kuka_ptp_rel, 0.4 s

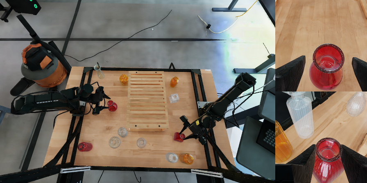R joints 45 42 15 -5 6 5, -176 -250 115, -51 69 -51, 80 60 0, 33. L joints 18 33 17 -24 13 11, 28 228 110, -1 -79 -62, -100 1 -1, 61. Camera -255 21 927, 42 1 -91, 2 -100 0

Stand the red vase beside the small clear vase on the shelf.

R: GRIP(15.7)
L: PTP_REL {A1 -1.22, A2 3.86, A3 -0.48, A4 4.53, A5 -0.82, A6 -0.74}
L: GRIP(61.0)
